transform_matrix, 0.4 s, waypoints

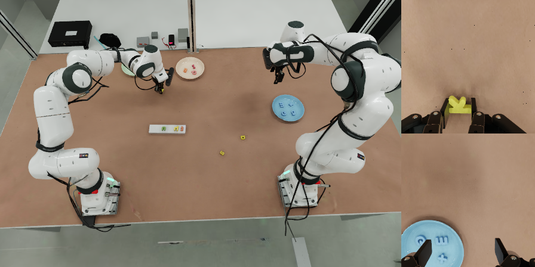R 548 -461 183, -1 0 -100, 100 3 -1, 89. L 614 226 16, 0 0 -100, -97 22 0, 33. Camera -311 2 1197, 45 -2 -89, -4 -100 0
right matrix: -0.026 1.000 -0.007 0.548 1.000 0.026 0.005 -0.461 0.005 -0.007 -1.000 0.183; gripper: 0.089
left matrix: -0.222 -0.975 0.004 0.614 -0.975 0.222 0.005 0.226 -0.005 -0.002 -1.000 0.016; gripper: 0.033

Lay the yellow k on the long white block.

right matrix: -0.027 1.000 -0.008 0.548 1.000 0.027 0.005 -0.461 0.006 -0.007 -1.000 0.183
left matrix: 0.218 -0.976 -0.001 0.576 -0.976 -0.218 0.001 0.227 -0.001 0.001 -1.000 0.075; gripper: 0.000
